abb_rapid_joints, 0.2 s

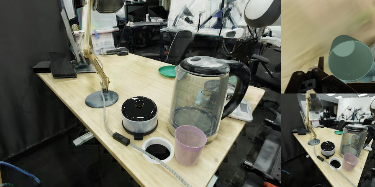R joints -2 -4 -23 -154 -2 150 -84, 371 -175 80, 0 0 -100, -87 50 0, 88. Camera 204 530 349, 65 -58 -49, -67 -74 -2
MoveAbsJ [-2.3,-3.6,-23.2,-154.0,-1.7,149.6,-83.6], vmax, fine, tool0;
g_MoveTo 88.1;

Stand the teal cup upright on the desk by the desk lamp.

MoveAbsJ [-2.0,-1.2,-23.3,-154.2,0.4,152.1,-85.2], vmax, fine, tool0;
g_MoveTo 84.4;
